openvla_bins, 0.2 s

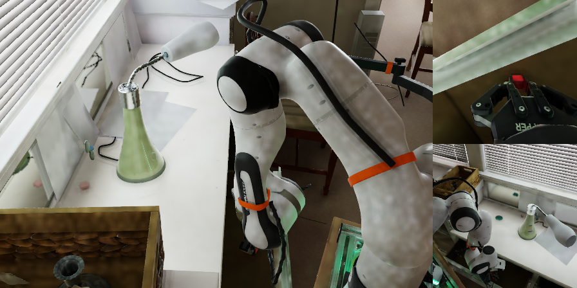R 112 309 1218, 9 73 68, -47 63 -62, 26. Camera 785, 0 -79 -62

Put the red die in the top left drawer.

128 128 128 128 128 128 1
